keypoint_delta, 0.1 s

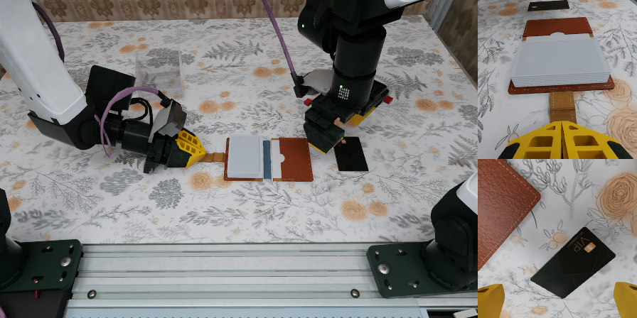R 168 399 383, 8 100 3, 74 -8 67, 80. L -85 444 378, 93 37 -4, -5 3 -100, 0. Camera 457, -2 77 63, 100 2 0

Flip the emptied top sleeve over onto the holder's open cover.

R421490494470496542505506449 L496505493497508500496510500
